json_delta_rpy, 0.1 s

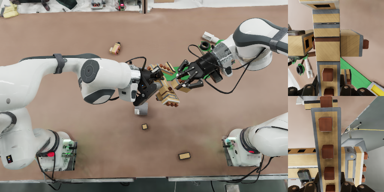R 200 -117 380, -41 82 -39, -91 -39 14, 32. L 232 -42 349, 28 -59 -76, -39 65 -65, 31. Camera -94 18 1032, 35 1 -94, -1 -100 -1

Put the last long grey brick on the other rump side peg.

{"right": {"grip": 0.01}, "left": {"grip": 0.00}}
